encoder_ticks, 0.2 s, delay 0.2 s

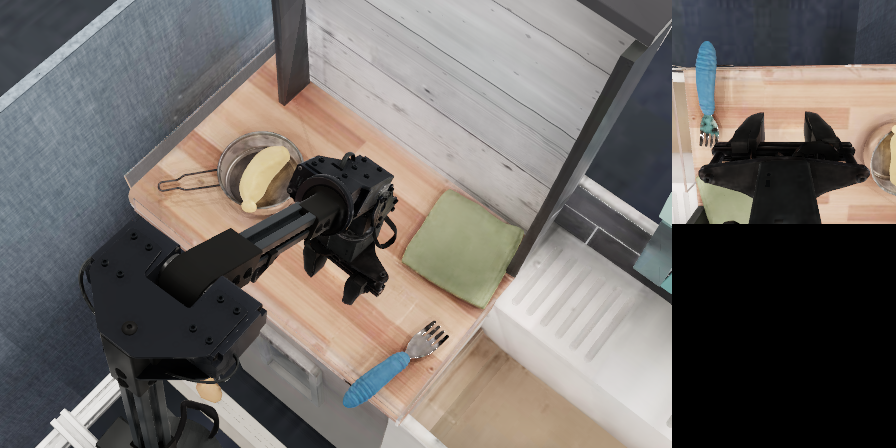R joints 8 11 30 2 64 3, 245 39 72, -26 -2 -97, -8 100 0, 37. Camera 35 -170 885, 28 28 -92, 70 -71 0
2143,2168,2385,2071,2779,2081,37

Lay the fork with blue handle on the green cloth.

2000,2124,2447,2059,2740,2022,37
